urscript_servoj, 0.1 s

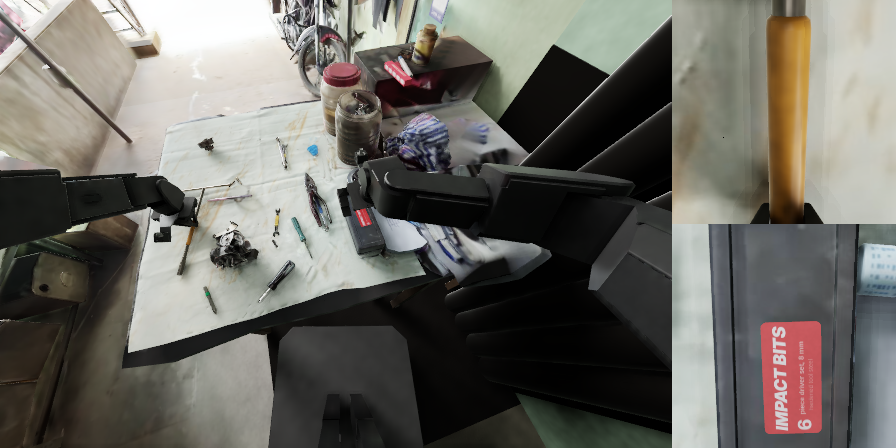R joints -54 21 85 -99 -61 -63 68, 540 -52 114, 25 6 -97, 24 -97 0, 99. L joints 66 -51 -113 57 -73 -6 46, 552 465 14, 1 -1 -100, -6 100 -1, 10. Torso joints 13. Base. Camera 220 25 577, 50 0 -87, -1 -100 -1
servoj([-0.9418, 0.3658, 1.4847, -1.7289, -1.0731, -1.1066, 1.1946]) # right
rq_move(2) # right
servoj([1.1439, -0.8827, -1.9733, 0.9873, -1.2758, -0.0979, 0.7983]) # left
rq_move(228) # left
set_torso([0.013])
set_base([0.000, 0.000, 0.0000])

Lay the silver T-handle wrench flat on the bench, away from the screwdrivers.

rq_move(0) # right
servoj([1.1437, -0.8909, -1.9754, 0.9906, -1.2770, -0.0968, 0.8001]) # left
rq_move(255) # left
set_base([0.000, 0.000, -0.0005])
